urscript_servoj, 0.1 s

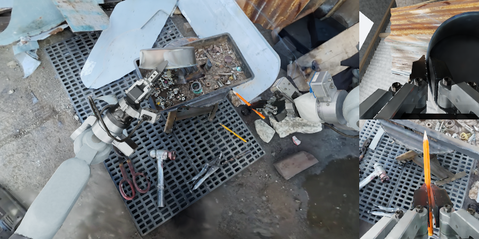R joints 69 43 -129 122 101 -11 2, 434 -121 364, 35 45 -82, 77 -63 -2, 6. L joints 60 -43 0 -91 61 -17 -57, 484 145 499, 54 -63 56, 47 -32 -82, 5. Camera 160 192 1006, 34 -14 -93, -5 -99 13
servoj([1.2068, 0.7561, -2.2569, 2.1218, 1.7638, -0.1856, 0.0293]) # right
rq_move(241) # right
servoj([1.0444, -0.7445, 0.0076, -1.5821, 1.0720, -0.2997, -0.9888]) # left
rq_move(243) # left

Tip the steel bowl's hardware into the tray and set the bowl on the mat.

rq_move(255) # right
servoj([1.0391, -0.7626, 0.0174, -1.5533, 1.1120, -0.2877, -1.0369]) # left
rq_move(255) # left
